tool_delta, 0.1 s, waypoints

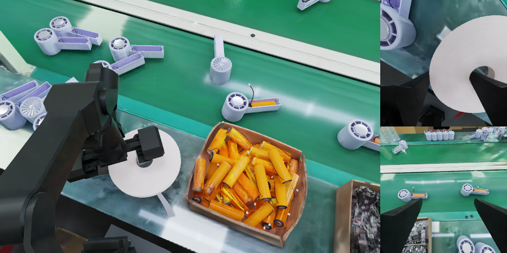R 575 335 82, 29 66 69, 92 2 -40, 86. L -143 544 192, 1 100 -1, 96 -1 29, 59. Camera 614, 0 88 47, 100 0 0

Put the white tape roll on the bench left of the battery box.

R500500500 L500500509500500499459
